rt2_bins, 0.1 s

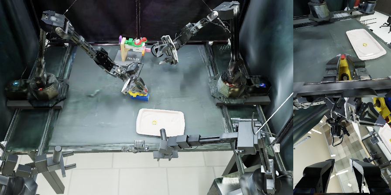R 58 -107 200, -79 62 6, -35 -36 -86, 31. L -24 -27 68, -29 -82 -49, -94 33 0, 12. Camera -883 -16 1017, 65 -2 -76, -2 -100 0

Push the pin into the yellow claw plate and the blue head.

0 128 128 128 128 128 128 120 128 128 128 128 128 128 142
